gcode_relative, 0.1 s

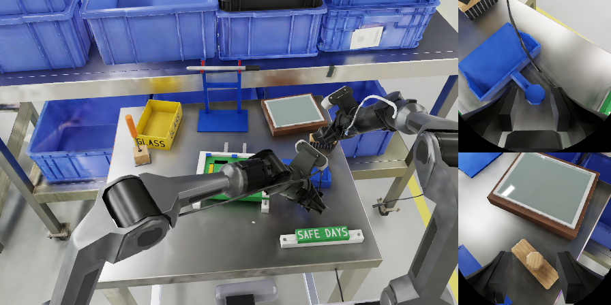R 465 -269 54, 55 34 -76, 54 -84 1, 49. L 288 -187 37, 34 -49 -80, -83 -56 -1, 40. Camera -196 19 736, 67 -4 -75, -7 -100 -2

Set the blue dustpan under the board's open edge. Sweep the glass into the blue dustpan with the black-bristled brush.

T1 G91 G1 X0.0 Y0.0 Z0.0 A0.0 B0.0 C0.0 S50.2
T2 G91 G1 X-0.1 Y0.1 Z0.5 A0.0 B0.0 C0.0 S40.3
